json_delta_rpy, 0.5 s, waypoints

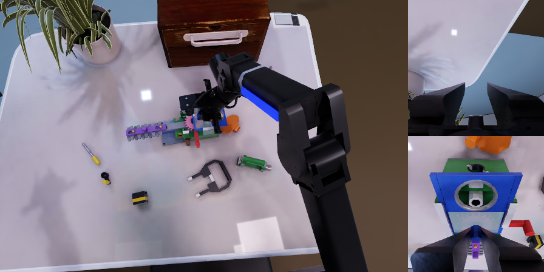R 479 -60 106, -1 49 -87, -100 -1 0, 14. L 564 531 228, 49 28 -83, -24 95 18, 36. Camera 206 -40 759, 30 -3 -95, -16 -99 -2

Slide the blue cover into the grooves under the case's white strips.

{"right": {"position": {"x": 0.1, "y": 18.1, "z": -0.1}, "rotation": {"roll": 0.9, "pitch": 0.2, "yaw": -0.1}, "grip": 0.10}, "left": {"rotation": {"roll": 0.0, "pitch": 0.1, "yaw": 0.0}, "grip": 0.41}}
